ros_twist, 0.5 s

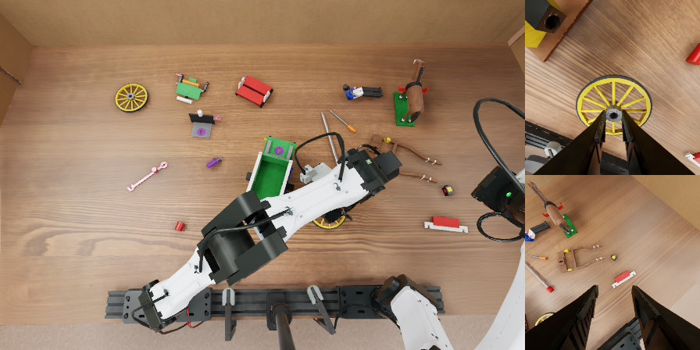R 208 -421 237, 40 -34 -85, -64 -77 0, 47. L 218 -140 57, -2 4 -100, 56 -83 -4, 23. Camera 59 26 791, 32 0 -95, -2 -100 0

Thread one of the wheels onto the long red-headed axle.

right_twist: {linear: {x: 0.000, y: 0.000, z: 0.000}, angular: {x: 0.00, y: 0.00, z: 0.00}}
right_gripper: {position: 0.047}
left_twist: {linear: {x: 0.011, y: -0.003, z: 0.119}, angular: {x: -0.07, y: 0.00, z: 0.02}}
left_gripper: {position: 0.000}
